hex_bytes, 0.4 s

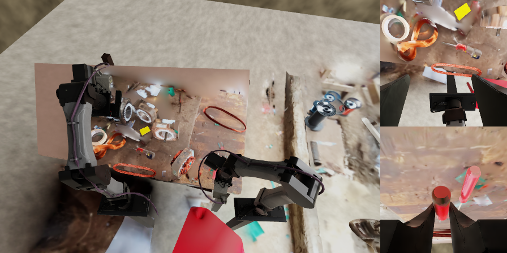R 172 951 345, 1 99 17, -97 -3 23, 19. L -325 660 473, 1 87 50, 100 1 -4, 87. Camera 982, 1 85 53, 100 -1 0

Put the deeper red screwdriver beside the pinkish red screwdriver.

8018048008047FB7F7FFF800800800800800800000
